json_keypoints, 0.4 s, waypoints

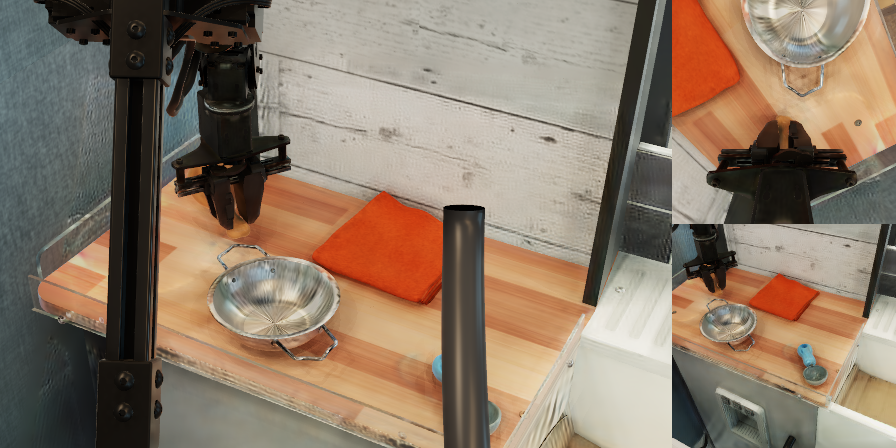R 353 207 35, -3 0 -100, -86 50 2, 11. Camera -228 -257 524, 70 44 -56, 53 -85 0
{"arm": {"points": [357.2, 207.9, 154.6, 367.0, 199.5, 34.3, 339.9, 215.2, 35.0]}}

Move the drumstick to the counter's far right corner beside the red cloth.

{"arm": {"points": [357.8, 208.1, 183.7, 364.6, 203.7, 63.5, 347.3, 213.7, 63.8]}}
